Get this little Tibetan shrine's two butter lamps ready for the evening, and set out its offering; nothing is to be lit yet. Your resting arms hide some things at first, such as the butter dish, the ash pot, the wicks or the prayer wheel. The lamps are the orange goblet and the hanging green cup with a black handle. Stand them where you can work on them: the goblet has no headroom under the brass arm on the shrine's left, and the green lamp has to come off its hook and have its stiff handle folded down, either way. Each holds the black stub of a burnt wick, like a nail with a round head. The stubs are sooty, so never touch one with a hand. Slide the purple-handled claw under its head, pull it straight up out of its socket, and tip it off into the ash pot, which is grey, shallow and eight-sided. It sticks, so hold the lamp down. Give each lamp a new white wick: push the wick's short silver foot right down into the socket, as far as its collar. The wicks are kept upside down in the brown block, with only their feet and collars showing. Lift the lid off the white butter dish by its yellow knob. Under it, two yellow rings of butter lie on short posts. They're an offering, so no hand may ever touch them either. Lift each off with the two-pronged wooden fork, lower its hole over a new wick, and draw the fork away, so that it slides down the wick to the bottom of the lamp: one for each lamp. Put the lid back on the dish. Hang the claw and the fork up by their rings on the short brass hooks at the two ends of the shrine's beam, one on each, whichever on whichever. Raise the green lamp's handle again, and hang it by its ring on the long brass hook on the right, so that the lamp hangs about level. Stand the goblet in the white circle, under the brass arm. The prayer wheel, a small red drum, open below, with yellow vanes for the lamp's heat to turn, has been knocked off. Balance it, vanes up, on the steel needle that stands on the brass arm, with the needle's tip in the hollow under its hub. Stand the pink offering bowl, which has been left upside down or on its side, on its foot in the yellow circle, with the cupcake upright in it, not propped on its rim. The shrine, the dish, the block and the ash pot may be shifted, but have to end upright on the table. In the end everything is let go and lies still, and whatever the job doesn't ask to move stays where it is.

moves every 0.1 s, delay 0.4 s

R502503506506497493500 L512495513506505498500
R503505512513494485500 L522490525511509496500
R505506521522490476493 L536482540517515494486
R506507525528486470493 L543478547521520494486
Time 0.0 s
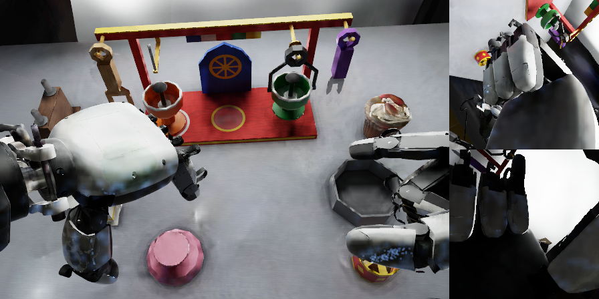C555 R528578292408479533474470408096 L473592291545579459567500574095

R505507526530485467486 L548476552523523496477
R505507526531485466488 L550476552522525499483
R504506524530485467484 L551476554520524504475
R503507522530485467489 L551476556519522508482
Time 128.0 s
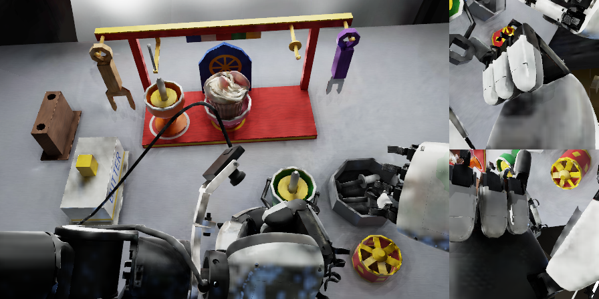C555 R553598296501600503587500451073 L511606297515593535594498466027

L503484517481500506490
L505486517481500506490
L507488516480501506490
L508490516480501506490
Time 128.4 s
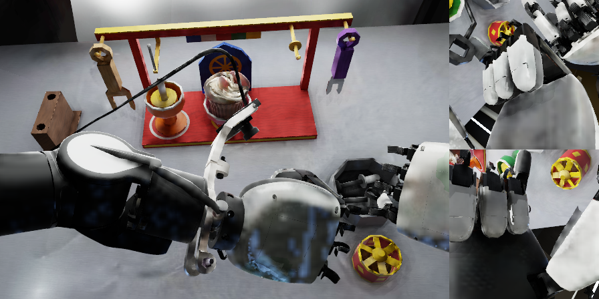C555 R553598296501600503587500451073 L510602298502600503595499468027

L508492516479501506490
L508494516479501507490
L508496516479501508490
L508497515482501507490
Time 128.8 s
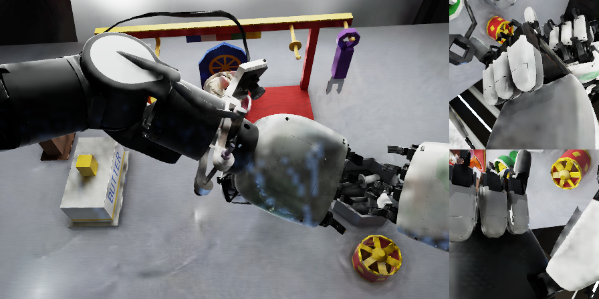C555 R553598296501600503587500451073 L510599302491596473595500469027

L508499513484501506490
L506501508491501503490
L505501504
L503501501
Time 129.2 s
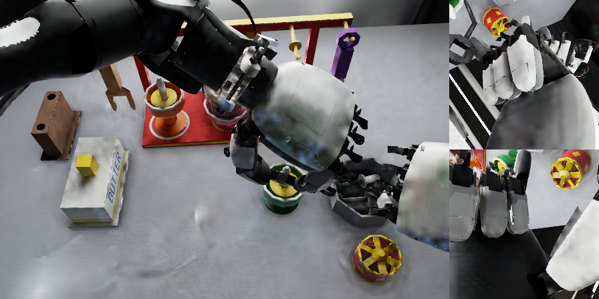C555 R553598296501600503587500451073 L511596307481580443595500468027

hold
hold
hold
hold
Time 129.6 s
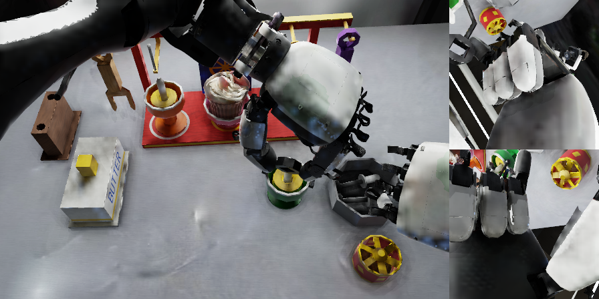C555 R553598296501600503587500451073 L512595310479574437595500468027

L500500500500500500521
L500500500500500500521
L499500500501500500513
L499499500502500499510
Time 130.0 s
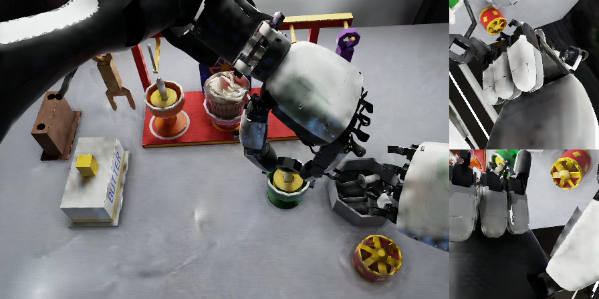C555 R553598296501600503587500451073 L513595310479574437595500468027

L500497501510500496507
L499494503518500494506
L496492501528500490505
L495490499534500487505
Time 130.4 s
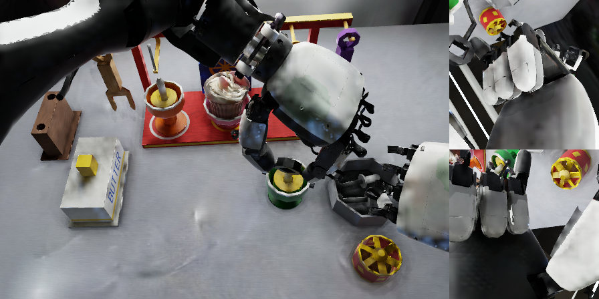C555 R553598296501600503587500451073 L513596310478575438595500467035

L493491494536500487505
L491494490537500487500
L490499488533499488500
L489504488530499490500
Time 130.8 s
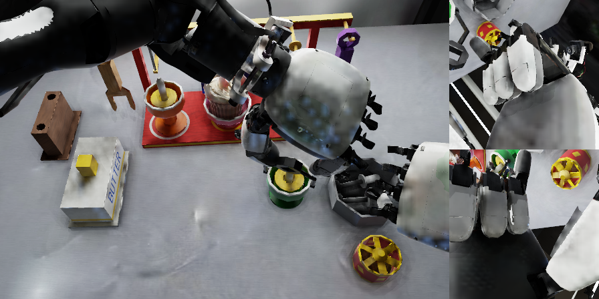C555 R553598296501600503587500451073 L515594312487592464594499466037

L489508490524499493500
L490510491518499496500
L494511495509499498500
L497513497
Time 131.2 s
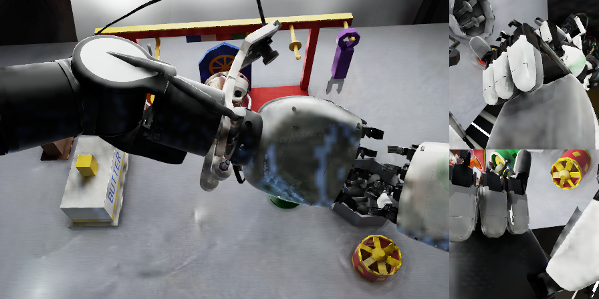C555 R553598296501600503587500451073 L515591312509598516593497463038

L499508500500499500468
L500504500501500500468
L500501499500500500480
L500501499500500500485
